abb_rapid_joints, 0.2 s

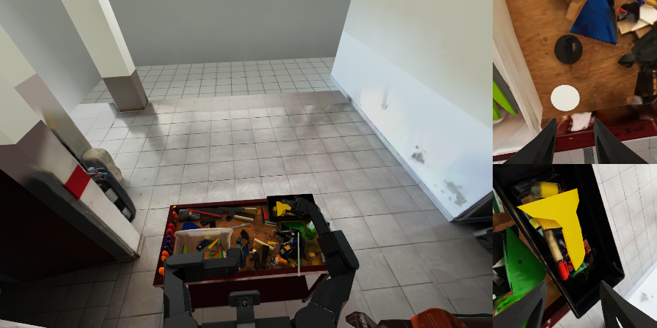R joints -60 38 44 -64 -24 48 59, 620 -320 186, 53 -1 -85, 77 -40 49, 52. L joints 55 -18 -89 106 61 77 -80, 358 38 69, 7 -3 -100, -19 -98 2, 37. Camera -45 -11 1264, 70 -3 -72, -6 -100 -2
T_ROB_R: MoveAbsJ [-59.6,37.7,44.1,-63.6,-24.1,47.9,58.5], vmax, fine, tool0;
T_ROB_R: g_MoveTo 51.6;
T_ROB_L: MoveAbsJ [55.0,-18.1,-89.4,106.4,60.9,77.3,-79.8], vmax, fine, tool0;
T_ROB_L: g_MoveTo 36.7;

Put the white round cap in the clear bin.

T_ROB_R: g_MoveTo 52.7;
T_ROB_L: MoveAbsJ [53.7,-18.1,-89.7,103.7,64.4,76.3,-76.4], vmax, fine, tool0;
T_ROB_L: g_MoveTo 50.3;
